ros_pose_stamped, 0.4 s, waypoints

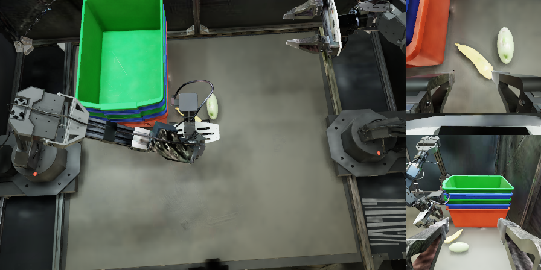R 213 -219 319, 1 98 -19, 100 -1 -1, 65. L 66 39 88, 59 1 -80, 2 -100 0, 53. Camera -285 9 1061, 31 -1 -95, -6 -100 -1
right_pose: {position: {x: 0.2134, y: -0.2186, z: 0.3194}, orientation: {x: -0.548, y: -0.542, z: -0.450, w: 0.450}}
right_gripper: {position: 0.0652}
left_pose: {position: {x: 0.0660, y: 0.0394, z: 0.0881}, orientation: {x: -0.950, y: -0.009, z: -0.313, w: 0.002}}
left_gripper: {position: 0.0534}

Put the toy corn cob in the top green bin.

right_pose: {position: {x: 0.2134, y: -0.2183, z: 0.3196}, orientation: {x: -0.548, y: -0.542, z: -0.450, w: 0.451}}
left_pose: {position: {x: 0.0734, y: 0.0405, z: 0.0816}, orientation: {x: -0.947, y: -0.004, z: -0.321, w: 0.004}}
left_gripper: {position: 0.0535}
